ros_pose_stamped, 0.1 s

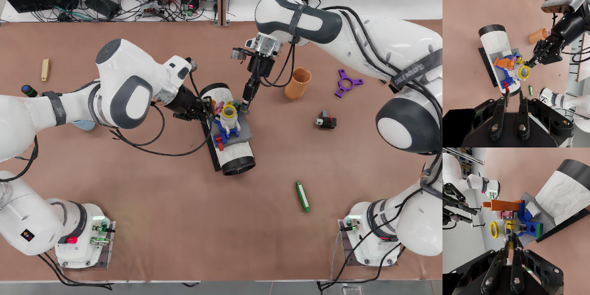R 357 -68 250, -68 32 -66, 59 -29 -75, 11. L 281 55 316, 0 -53 -85, 1 -85 53, 25. Camera -87 14 1038, 35 0 -94, -1 -100 0
right_pose: {position: {x: 0.3572, y: -0.0676, z: 0.2499}, orientation: {x: -0.773, y: -0.482, z: 0.222, w: 0.348}}
right_gripper: {position: 0.0114}
left_pose: {position: {x: 0.2808, y: 0.0550, z: 0.3157}, orientation: {x: 0.961, y: 0.005, z: 0.000, w: 0.277}}
left_gripper: {position: 0.0246}

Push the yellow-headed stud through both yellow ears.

right_pose: {position: {x: 0.3582, y: -0.0658, z: 0.2498}, orientation: {x: -0.773, y: -0.482, z: 0.222, w: 0.348}}
right_gripper: {position: 0.0002}
left_pose: {position: {x: 0.2810, y: 0.0550, z: 0.3160}, orientation: {x: 0.961, y: 0.005, z: -0.001, w: 0.277}}
left_gripper: {position: 0.0249}
